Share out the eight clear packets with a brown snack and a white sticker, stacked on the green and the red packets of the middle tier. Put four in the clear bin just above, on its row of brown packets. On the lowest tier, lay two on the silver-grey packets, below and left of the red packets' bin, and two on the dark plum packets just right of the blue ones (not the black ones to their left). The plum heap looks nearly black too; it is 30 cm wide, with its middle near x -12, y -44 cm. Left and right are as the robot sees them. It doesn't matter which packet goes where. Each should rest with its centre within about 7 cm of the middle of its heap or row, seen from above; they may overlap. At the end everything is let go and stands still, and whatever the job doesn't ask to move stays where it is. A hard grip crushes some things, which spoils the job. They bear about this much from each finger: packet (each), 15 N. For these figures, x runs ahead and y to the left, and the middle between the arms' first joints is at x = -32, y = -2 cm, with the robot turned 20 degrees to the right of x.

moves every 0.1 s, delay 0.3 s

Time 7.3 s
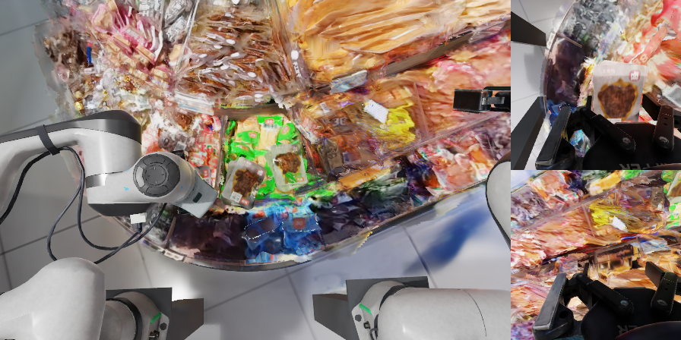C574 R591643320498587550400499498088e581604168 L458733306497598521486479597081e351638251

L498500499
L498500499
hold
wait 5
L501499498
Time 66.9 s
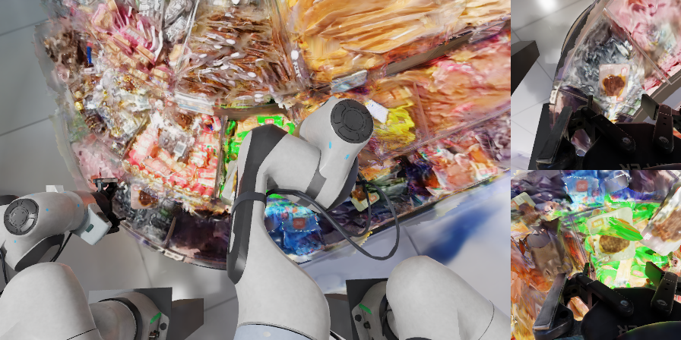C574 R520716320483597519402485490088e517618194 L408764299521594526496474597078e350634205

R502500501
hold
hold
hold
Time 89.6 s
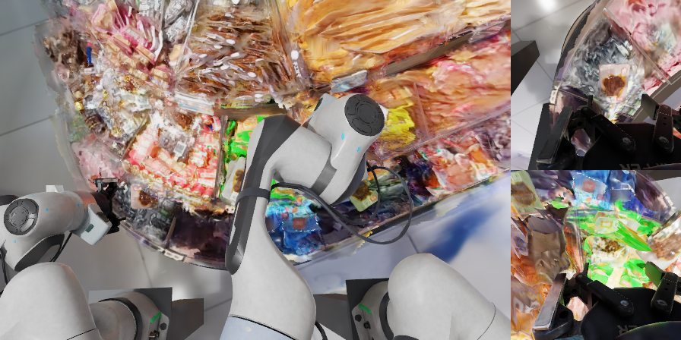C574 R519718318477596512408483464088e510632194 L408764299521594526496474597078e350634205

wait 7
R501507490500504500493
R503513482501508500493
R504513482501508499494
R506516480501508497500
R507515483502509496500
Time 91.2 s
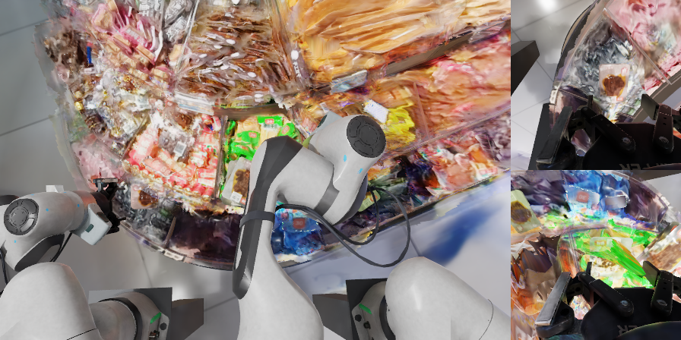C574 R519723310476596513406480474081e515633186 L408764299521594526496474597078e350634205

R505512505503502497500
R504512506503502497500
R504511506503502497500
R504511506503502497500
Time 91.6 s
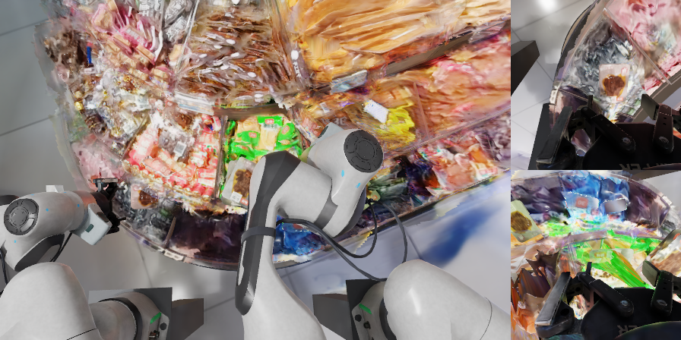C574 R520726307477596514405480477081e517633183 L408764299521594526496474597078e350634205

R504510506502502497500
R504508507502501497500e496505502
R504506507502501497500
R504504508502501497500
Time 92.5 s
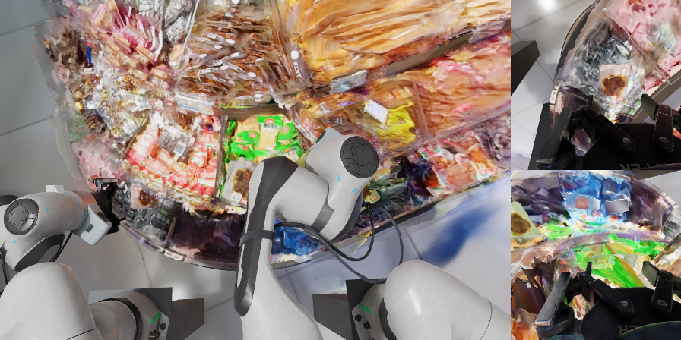C574 R520729307478596515404482477081e516634182 L408764299521594526496474597078e350634205

R499501504
R498500503
R498499502
hold
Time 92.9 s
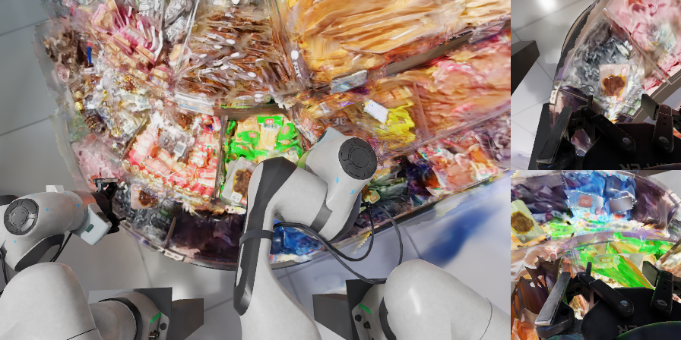C574 R521730308480597516404483477081e516635183 L408764299521594526496474597078e350634205

hold
hold
hold
R501499500500500500483
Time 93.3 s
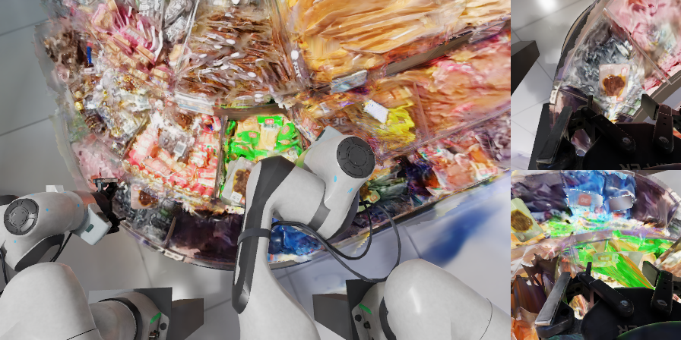C574 R520730309479597516404483477081e516635183 L408764299521594526496474597078e350634205

R501499500500500500483
R501499500500500500484
hold
hold
hold
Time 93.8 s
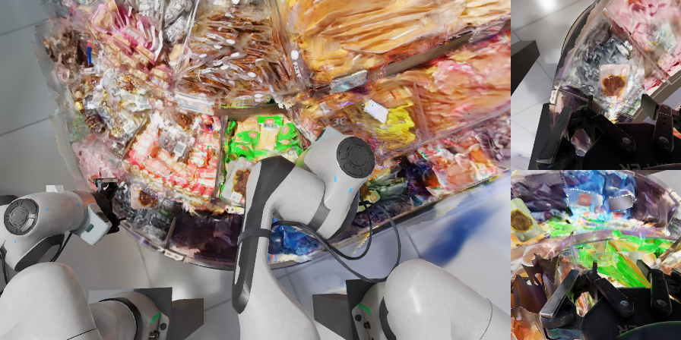C574 R520730309480597516404483478065e515635183 L408764299521594526496474597078e350634205

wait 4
R500496499
R500491499
R501481499
R501472498
R503477496
R503485494
R505494492
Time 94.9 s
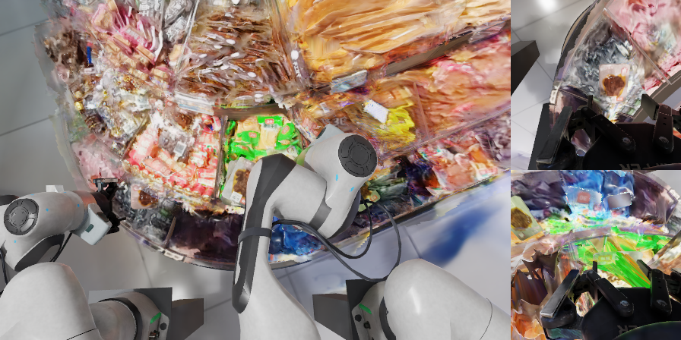C574 R520726310478596517404482478065e516635183 L408764299521594526496474597078e350634205

R507499492498500497500
R508499492499500497500
R506499494
R504498496
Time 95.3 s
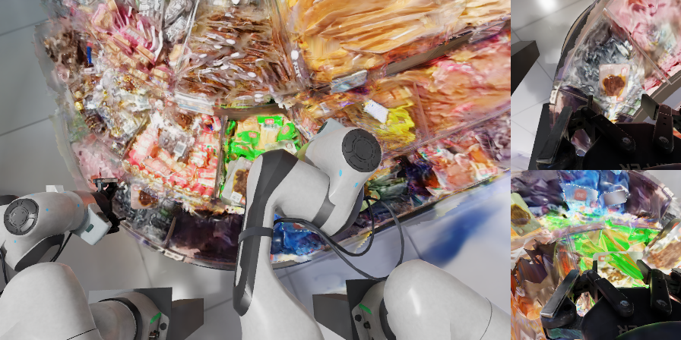C574 R519723310478596517404482478065e517634182 L408764299521594526496474597078e350634205

R502498498
hold
hold
R500500502
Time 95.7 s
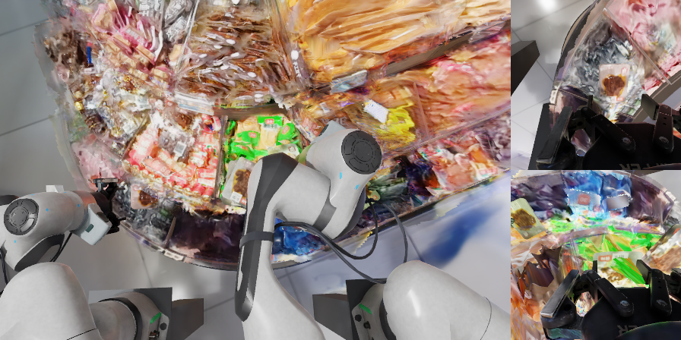C574 R520722308479596516404483478065e518634181 L408764299521594526496474597078e350634205

R500501502
R500501502
R500501502
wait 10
R498500501
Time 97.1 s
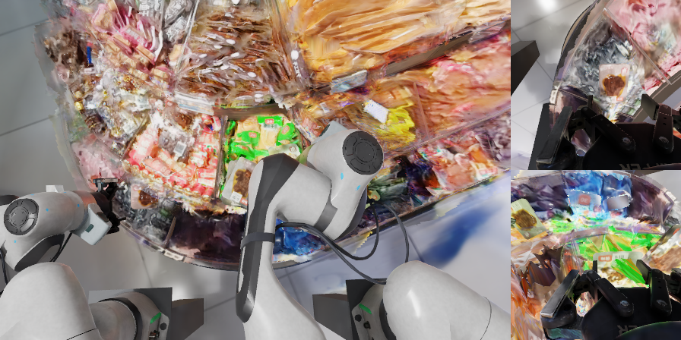C574 R521722308479596517404483478065e518634181 L408764299521594526496474597078e350634205

R498500501
R498500501
R498500501
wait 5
R494483494502502500500
R489466489505504499500
R483444484508506499500
R478430478511507498500
R476423478512508497500
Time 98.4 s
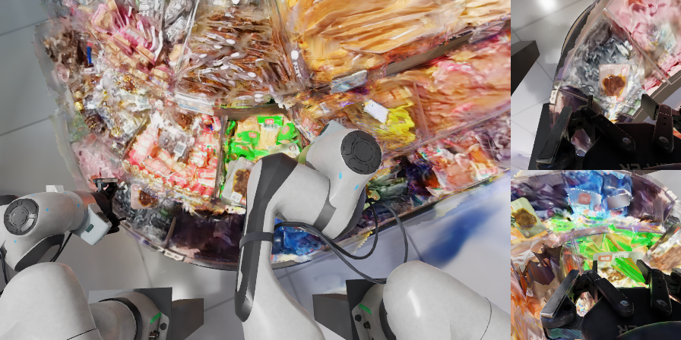C574 R520720309480596518404484479065e520635178 L408764299521594526496474597078e350634205

R479422481513508497500
R481424491513509496500e535515472
R480425501511510496500e516505488
R477430516509510496500
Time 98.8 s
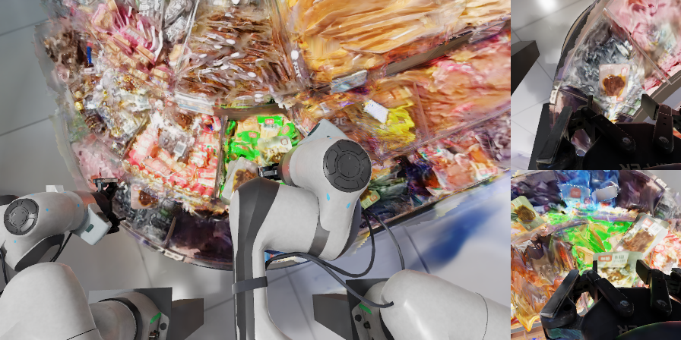C574 R511699305483594529402487485065e531638167 L408764299521594526496474597078e350634205

R474433529507510497500
R478448539505508497500
R483461545503507497500e462470537
R486472546500506497500e464466540
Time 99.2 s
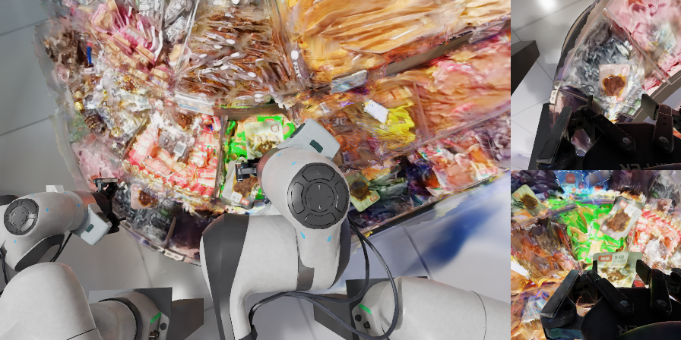C574 R502678306489590542401492491065e535641164 L408764299521594526496474597078e350634205

R490482534498505499500
R488489534498503500500
R487493537
R486496541499501500500
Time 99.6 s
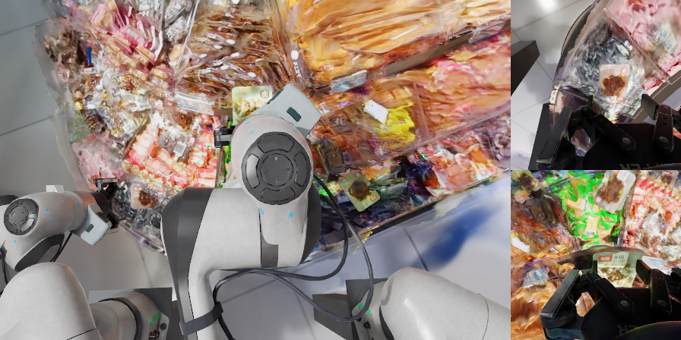C574 R498667319495588548400496497065e525638172 L408764299521594526496474597078e350634205

R489497534
R489502537500501501500
R488506538502500501500
R487509538503500501500
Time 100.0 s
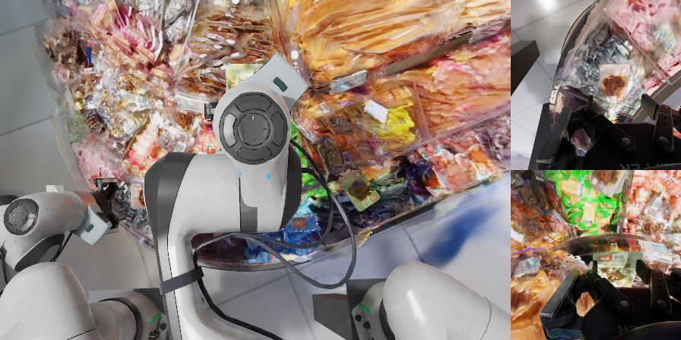C574 R494667330497587549400497499065e518634181 L408764299521594526496474597078e350634205

R487509533503500502500
R488509528503499502500
R489507523504499502500
R491505518504499502500
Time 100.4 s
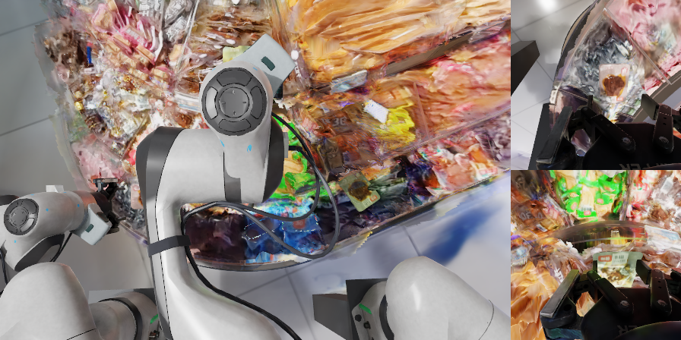C574 R493670340500585552400500500065e513633189 L408764299521594526496474597078e350634205

R492503514504499502500
R494501512504499503500
R495500511504499503500
R496499511504499502500
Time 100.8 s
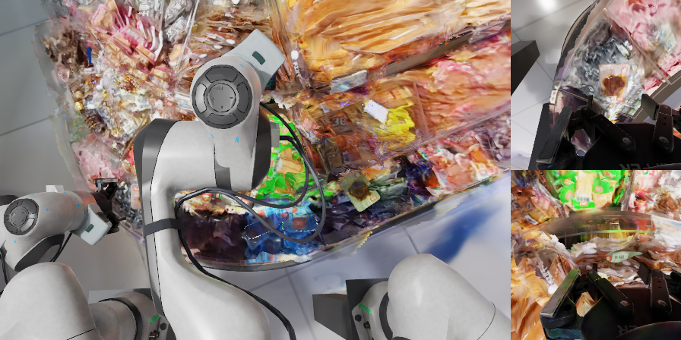C574 R491674346501583555400501501065e510634193 L408764299521594526496474597078e350634205

R496499511503499502500
R496498511504499501500
R497497510503499501500e496507504
R498495507503499501500
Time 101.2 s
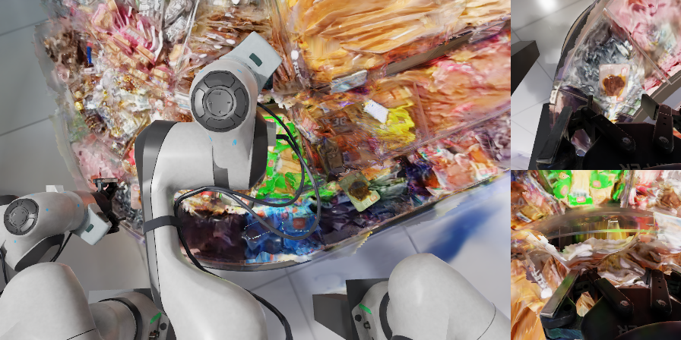C574 R490676349501582557400501501065e509635194 L408764299521594526496474597078e350634205

R499493505
R499493505
R499493505
R499493504
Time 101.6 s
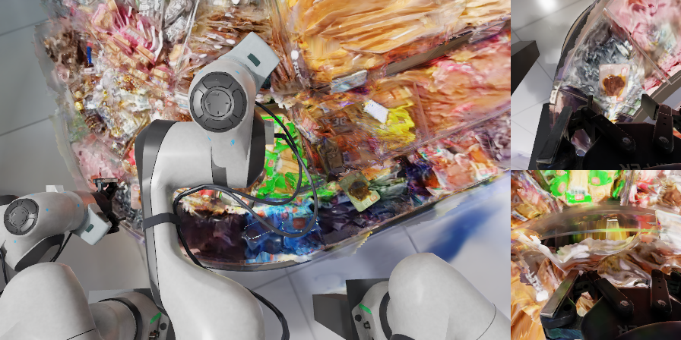C574 R489677350501582558400501501065e508636195 L408764299521594526496474597078e350634205

R500493504
R500494502
R500495501
R500496499
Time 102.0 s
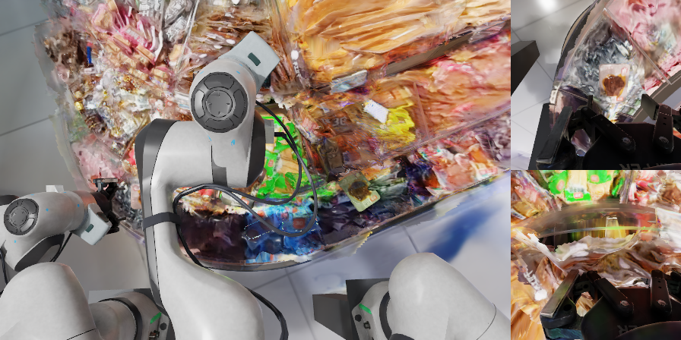C574 R489677351500581559400500500065e508637195 L408764299521594526496474597078e350634205

R500498499
hold
R500500498
R500501498
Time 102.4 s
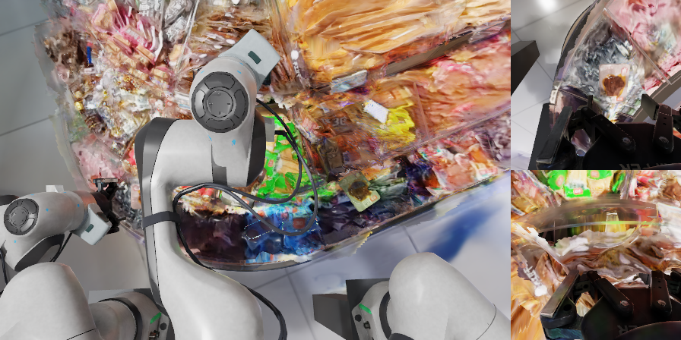C574 R489675351500580560400500500065e507637195 L408764299521594526496474597078e350634205

R500501498
R500501498
R500501498
R500501498
R500501498
R500501498
R500501498
R500501498
R500501498
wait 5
R501500500500501500514
R501500500500501500514
R501500500500501500513
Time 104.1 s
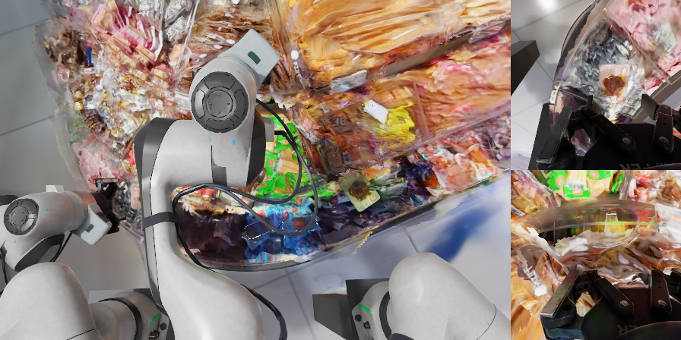C574 R489675351500580560400500500065e508637195 L408764299521594526496474597078e350634205

hold
hold
hold
hold
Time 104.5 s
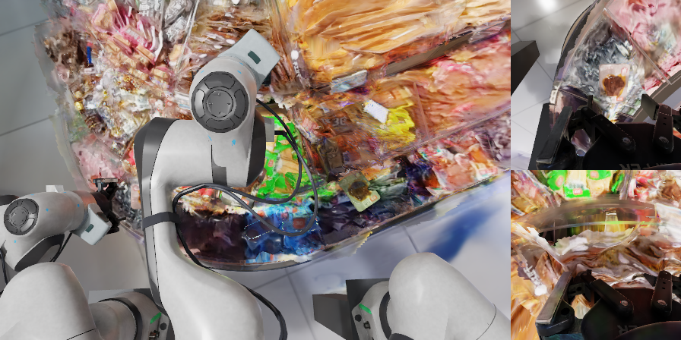C574 R489675351500580560400500500079e508637195 L408764299521594526496474597078e350634205

hold
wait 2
R503490488495501501500
R505479476491501503500
R508475463489502504500
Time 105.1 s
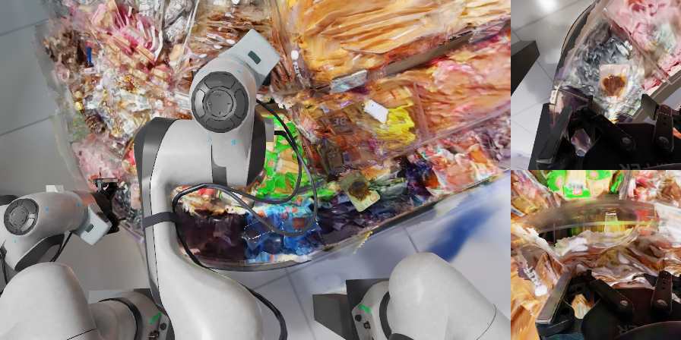C574 R489675351500580560400500500079e508637195 L408764299521594526496474597078e350634205

R508477455489503505500
R509486450489503505500
R509503450490505505500
R510515452491506504500
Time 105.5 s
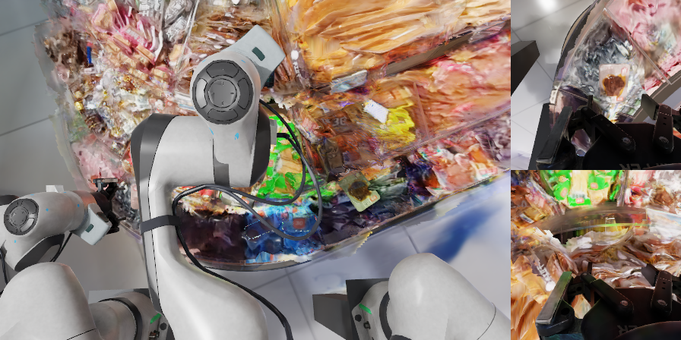C574 R490669343499585553400496503079e510635191 L408764299521594526496474597078e350634205

R511524454492507504500
R510519468494505502500
R510523473495506502510
R510528476495508502510
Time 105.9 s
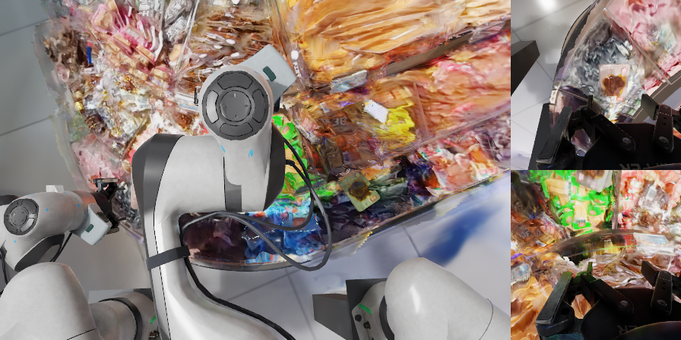C574 R491670329496589545401490509079e516633183 L408764299521594526496474597078e350634205

R510535475494509503509
R508529482496507502500
R505533484497507503500
R503536484497507504500
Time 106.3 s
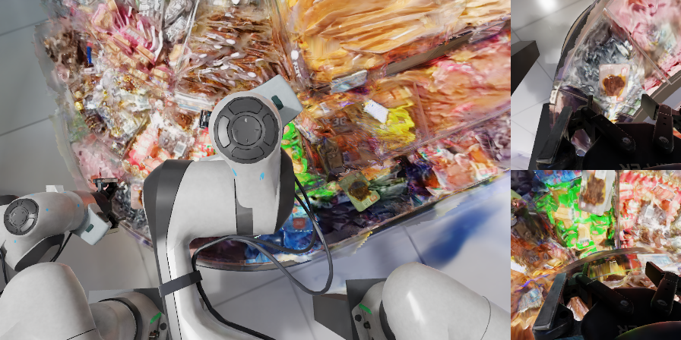C574 R493678320495592539402488517088e521634177 L408764299521594526496474597078e350634205

R503542483497508505500
R503534488498506503500
R504535490499506503500
R503535492500506504500
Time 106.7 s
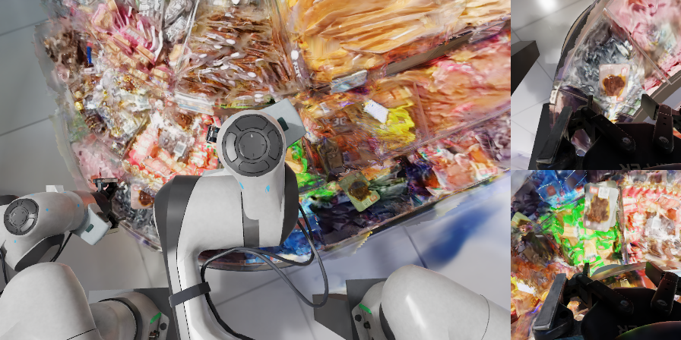C574 R495688313495594534404486526088e524635174 L408764299521594526496474597078e350634205

R503537493501507504500
R503533495501506503500
R503528496502505503500e506507493
R502523498502504503500e505505494
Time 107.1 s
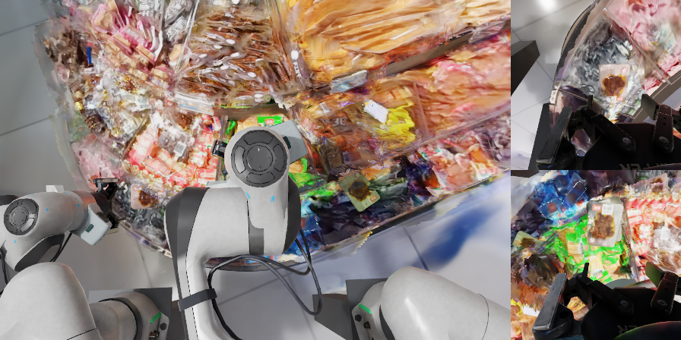C574 R496699309493595529407483533088e525637172 L408764299521594526496474597078e350634205

R501519499502503503500
R500517499502502502500
R499514500502501502500
R498513500502501502500
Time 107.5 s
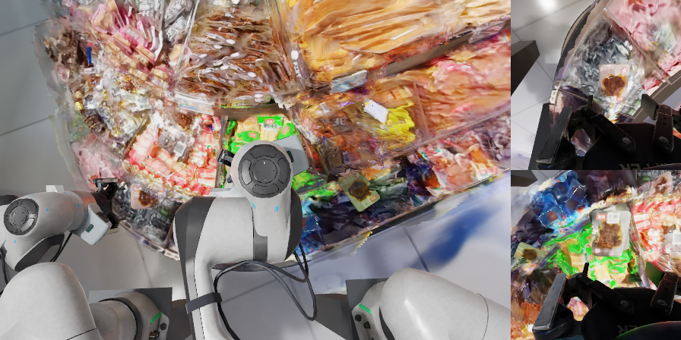C574 R497706307493596529409482538088e526638171 L408764299521594526496474597078e350634205

R498512500502501502500
R498512499502501502500
R498512499
R498509500
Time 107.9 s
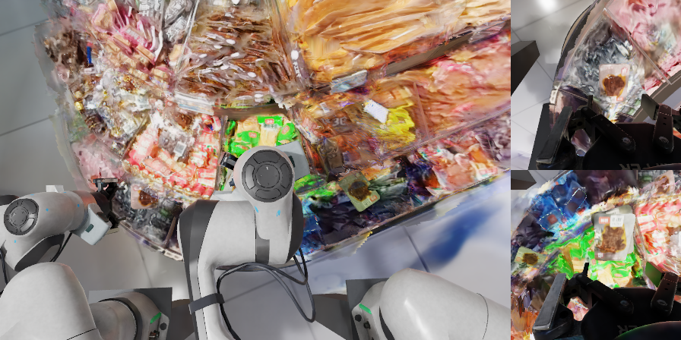C574 R497709306493596529410481540088e526639170 L408764299521594526496474597078e350634205

R498507501
R498504501
R498503501
R497503501
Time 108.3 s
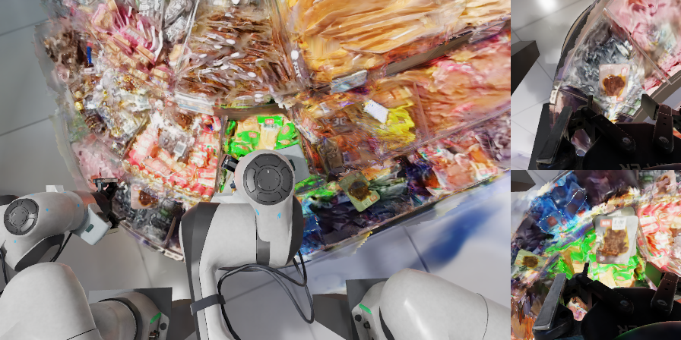C574 R497712306493596529411481541088e527639170 L408764299521594526496474597078e350634205

R497503501
R498503501
R499503500
hold
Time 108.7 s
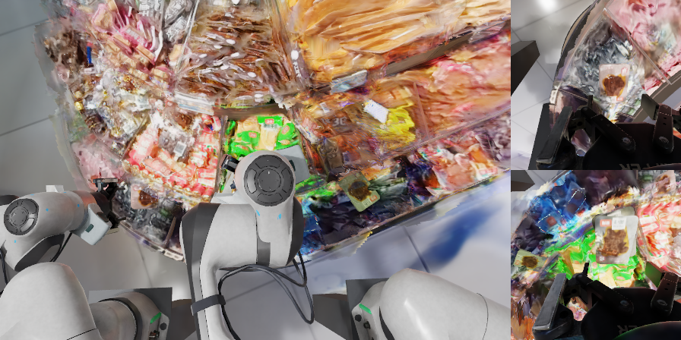C574 R497712306492595530411480540088e527640170 L408764299521594526496474597078e350634205

hold
hold
hold
R497510500499501500500
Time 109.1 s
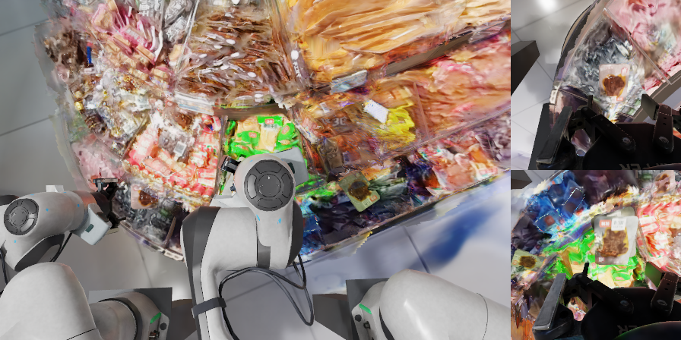C574 R497713306492595531411479540088e527640169 L408764299521594526496474597078e350634205

R495518500
R494523501
R494523502
R494517503
R493513504
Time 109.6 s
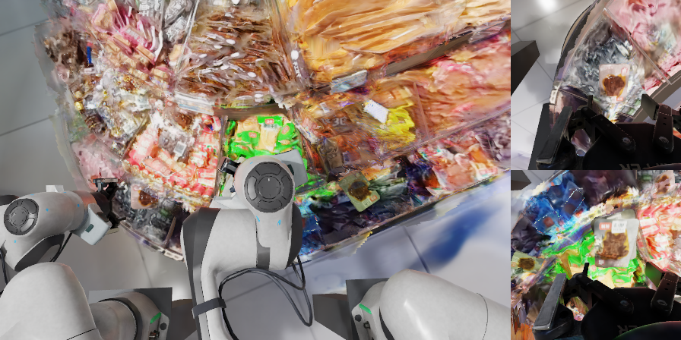C574 R496716305491595530411479540088e527641169 L408764299521594526496474597078e350634205

R492511505
R491510505
R491511505
R491510505
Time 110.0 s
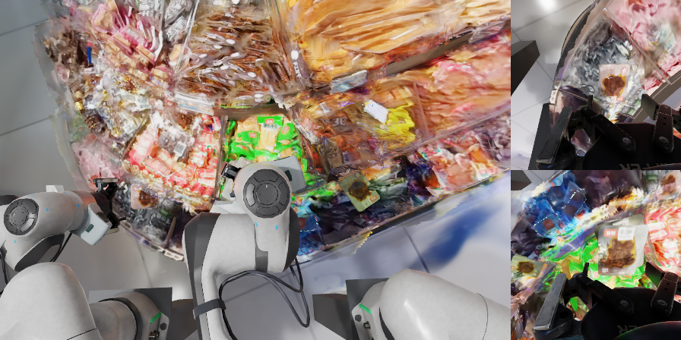C574 R496721305492595531411479540088e527642169 L408764299521594526496474597078e350634205

R491510505
R491509505
R492507505
R493504505
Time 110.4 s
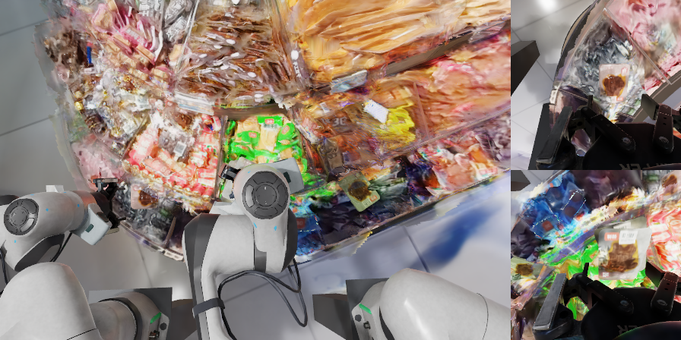C574 R496723305492595530411479540088e526643169 L408764299521594526496474597078e350634205

R493502506
R493502505
R493502505
R493502505
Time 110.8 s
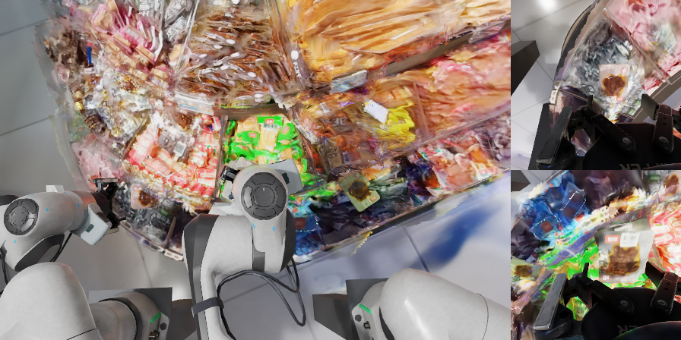C574 R495725305492595530411479541088e525643170 L408764299521594526496474597078e350634205

R494501505
R496501504
R498501502
hold
R501500498
R501500497
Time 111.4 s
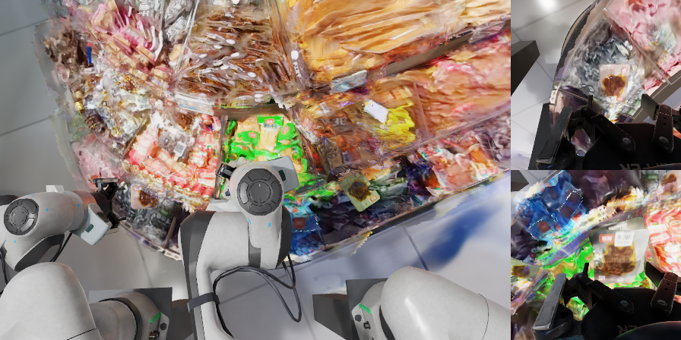C574 R494725307492595530411479541088e524643171 L408764299521594526496474597078e350634205

R501499497
R501499497
R501499497
R501499497
R501499498
R502499498
R502499499
R503499499
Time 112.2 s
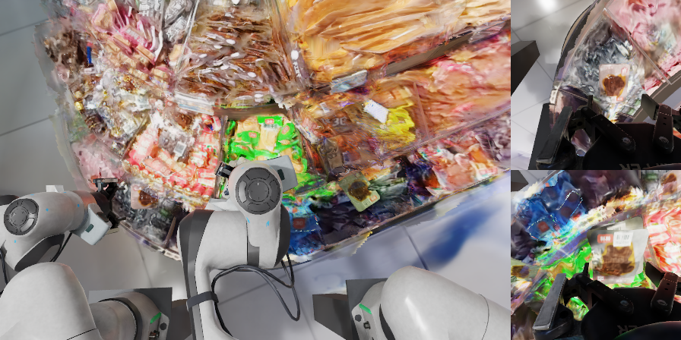C574 R493725306492595530411479541088e523643172 L408764299521594526496474597078e350634205

R503499500
R503499500
R503499500
R502499500
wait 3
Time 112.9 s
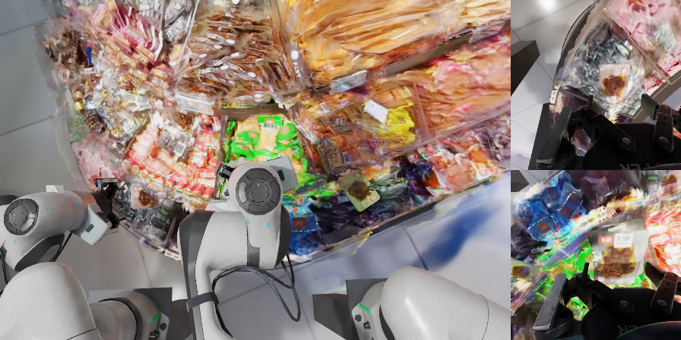C574 R494725306492595530411480541088e524643171 L408764299521594526496474597078e350634205

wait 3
R501500501501501500477
R501500501501500500476
R501500500501500500477
R500500500500500500494
hold
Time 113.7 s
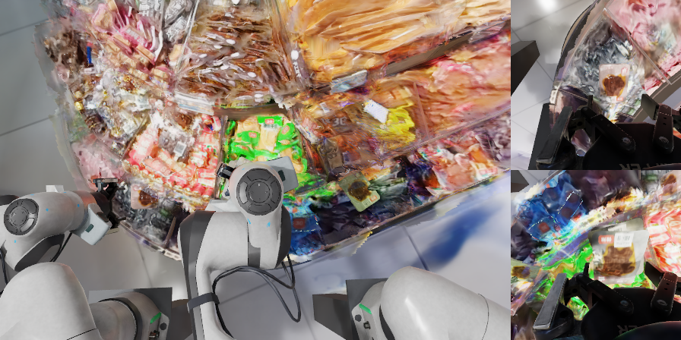C574 R494725306492595530411479541070e524643171 L408764299521594526496474597078e350634205

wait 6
R501496501
R502492501
R504482501
R507473500
R506478499
